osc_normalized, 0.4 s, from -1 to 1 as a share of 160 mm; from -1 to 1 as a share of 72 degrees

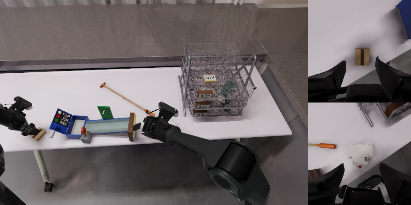R 360 -75 74, 42 -26 -87, -52 -85 0, 80. L 386 509 66, 16 -8 -98, -53 -85 -2, 67. Camera 7 -2 773, 57 -4 -82, -4 -100 1

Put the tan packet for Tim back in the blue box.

[-0.002, 0.001, -0.036, 0.000, 0.002, 0.000, -0.46, -0.002, -0.009, -0.066, 0.000, -0.001, -0.008, -0.21]
